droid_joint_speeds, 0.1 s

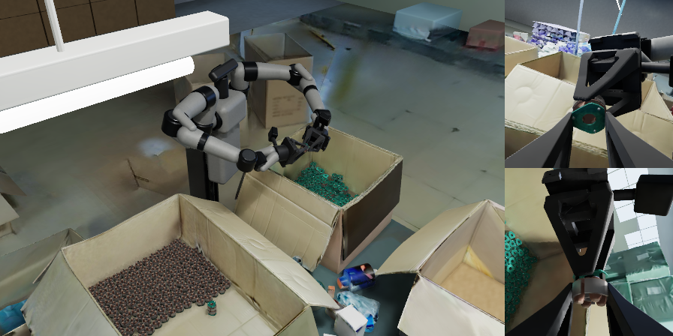R joints -78 82 -77 -105 13 -46 -8, 473 -156 1205, 49 86 -18, 42 -4 91, 27. L joints -79 37 -77 -96 95 -6 -47, 475 -131 1202, -7 -100 5, -96 8 26, 27. Torso joints 640. Base. Camera 958 -1471 2072, -39 73 -56, 88 47 0

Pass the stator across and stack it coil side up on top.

[0.01, -0.02, 0.00, 0.00, 0.00, -0.01, -0.01, 0.76, 0.00, 0.00, 0.01, 0.00, 0.00, 0.00, 0.00, 0.56, 0.000, 0.000, 0.000, 0.00]
